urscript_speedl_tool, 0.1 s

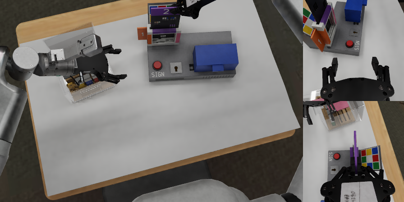R 61 807 451, -72 70 -4, -5 0 100, 4. L -92 902 336, 84 50 20, 23 0 -97, 68. Camera 1058, 0 97 25, 100 0 0

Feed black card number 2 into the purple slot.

speedl(in_tool([-0.025, -0.002, 0.042, 0.00, 0.00, 0.00]), a=5) # right
rq_move(255) # right
speedl(in_tool([0.000, 0.000, 0.000, 0.00, 0.00, 0.00]), a=5) # left
rq_move(0) # left
